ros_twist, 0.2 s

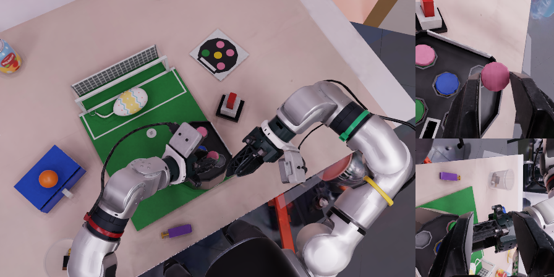R 200 -92 248, -12 82 -56, 12 57 81, 36. L 271 -77 162, -3 -79 -61, -91 -24 35, 26. Camera 93 36 915, 27 -17 -95, -52 -85 0

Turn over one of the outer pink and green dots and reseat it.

right_twist: {linear: {x: 0.020, y: 0.038, z: 0.029}, angular: {x: 0.47, y: 0.52, z: -0.09}}
right_gripper: {position: 0.038}
left_twist: {linear: {x: 0.004, y: 0.027, z: 0.039}, angular: {x: -0.64, y: 0.27, z: 0.03}}
left_gripper: {position: 0.000}
